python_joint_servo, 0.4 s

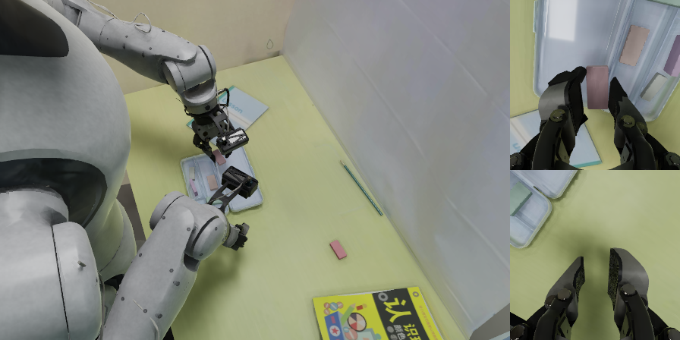R joints -98 -68 55 -130 -86 8 77, 257 -62 85, 38 27 -88, 57 -82 -1, 23. L joints 68 -41 -45 -113 53 -34 -63, 300 166 59, 9 -30 -95, -98 -17 -4, 20. Camera 149 -425 859, 23 53 -82, 92 -39 0
right.servo_j([-1.711, -1.193, 0.954, -2.276, -1.499, 0.137, 1.347])
right.gripper.move(0.023)
left.servo_j([1.179, -0.718, -0.783, -1.977, 0.927, -0.590, -1.104])
left.gripper.move(0.020)

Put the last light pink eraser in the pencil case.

right.gripper.move(0.022)
left.servo_j([1.226, -0.661, -0.771, -2.012, 0.973, -0.630, -1.049])
left.gripper.move(0.005)
